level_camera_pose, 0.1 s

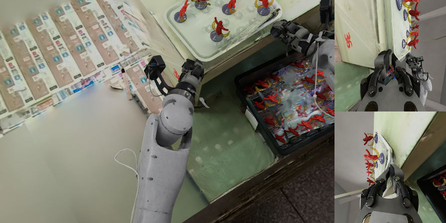R 321 871 573, -52 39 76, 45 88 -15, 0. L 86 873 447, 32 38 87, 42 -88 23, 0. Camera 1173, 0 94 33, 100 0 0
R580718393448539576545588485000 L521718362532538587542412523000

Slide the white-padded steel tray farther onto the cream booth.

R582717395449539577545588486000 L521718363531538587543412523000
